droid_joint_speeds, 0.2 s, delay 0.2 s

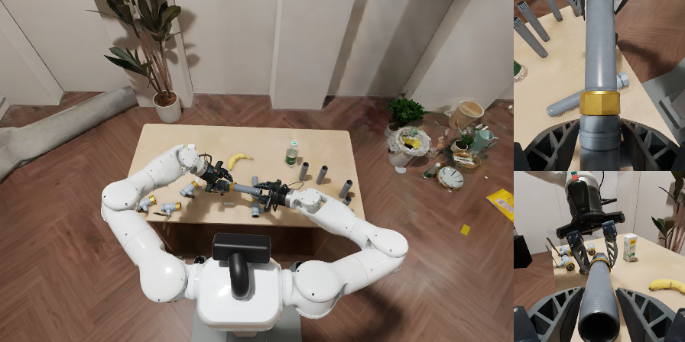R joints -21 -27 -5 -109 69 -2 20, 423 -15 204, 33 90 -30, 93 -36 -4, 33. L joints -8 -44 30 -78 -48 -13 -56, 467 104 161, -4 -66 -75, -94 28 -20, 40. Camera -153 -35 1273, 54 1 -84, 6 -100 2

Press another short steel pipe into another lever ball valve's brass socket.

[-0.14, -0.03, 0.15, 0.08, 1.72, 0.61, -0.27, 0.78, -0.01, 0.01, 0.00, -0.01, 0.00, 0.01, 0.00, 0.72]
